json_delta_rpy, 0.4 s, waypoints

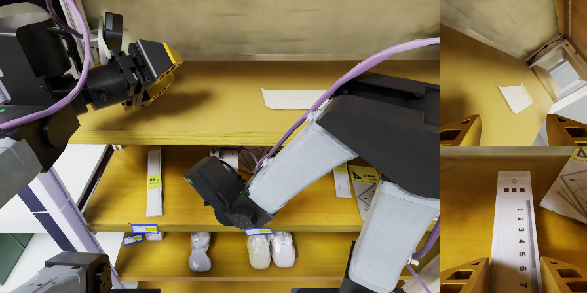R 275 7 40, 84 8 -53, 8 -100 -3, 35. L 247 89 350, 60 -80 -1, -50 -39 77, 45. Camera -155 6 526, 76 1 -65, 0 -100 -1

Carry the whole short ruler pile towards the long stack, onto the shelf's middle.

{"right": {"position": {"x": -0.8, "y": -8.4, "z": -18.8}, "rotation": {"roll": -2.9, "pitch": 2.3, "yaw": -1.2}, "grip": 0.24}, "left": {"position": {"x": 0.0, "y": 0.0, "z": -0.1}, "rotation": {"roll": 0.0, "pitch": -0.1, "yaw": 0.0}}}
